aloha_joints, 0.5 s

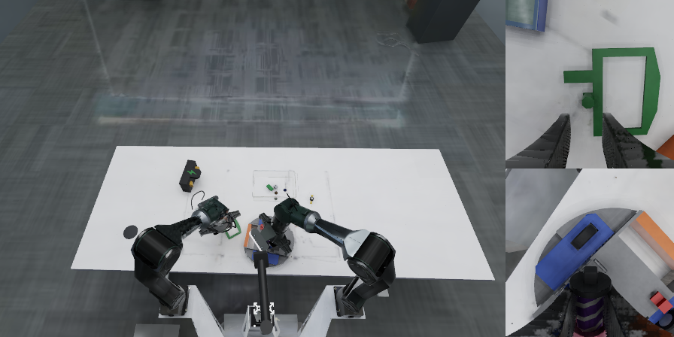R joints 49 95 -63 16 59 -85, 171 -30 113, -13 21 -97, 83 55 0, 19. L joints -33 95 -49 5 43 -69, 245 156 59, 9 4 -100, 50 -87 1, 24. Camera -110 8 1059, 53 2 -85, 1 -100 -2
[-0.582, 1.663, -0.849, 0.093, 0.750, -1.204, 0.24, 0.847, 1.654, -1.098, 0.277, 1.032, -1.491, 0.20]

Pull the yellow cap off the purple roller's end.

[-0.582, 1.663, -0.849, 0.093, 0.750, -1.204, 0.25, 0.780, 1.637, -1.093, 0.447, 1.036, -1.213, 0.00]
